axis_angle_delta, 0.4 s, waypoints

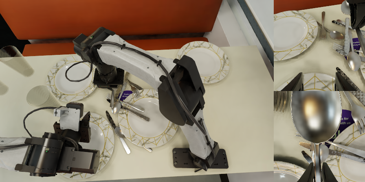R 242 -37 120, -1 -1 -100, 0 -100 1, 11. L 122 55 149, 86 -4 -52, -8 -100 -5, 39. Camera -47 -145 688, 44 2 -90, 2 -100 -2

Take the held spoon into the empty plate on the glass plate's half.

right position: 0.0 0.0 0.0; rotation: 0.77 -0.63 -0.04 0.1; gripper: 0.0
left position: 1.1 -8.1 -1.0; rotation: -0.47 -0.61 0.64 6.0; gripper: 3.7
